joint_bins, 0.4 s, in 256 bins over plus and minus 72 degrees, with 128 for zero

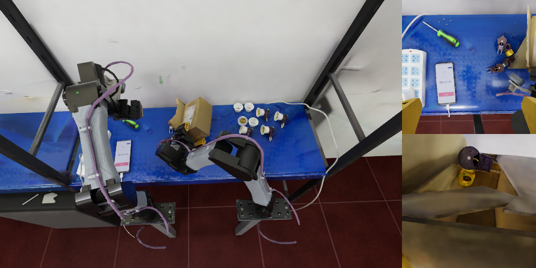R joints 64 116 58 8 81 -86, 314 38 103, 93 -35 -12, 33 64 70, 84. L joints 14 78 98 -84 7 12, 276 276 303, 46 -1 -89, 0 -100 1, 93. Camera -169 11 890, 51 0 -86, -3 -100 -2

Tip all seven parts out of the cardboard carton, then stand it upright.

128 126 142 88 125 131 214 128 128 128 128 128 128 255
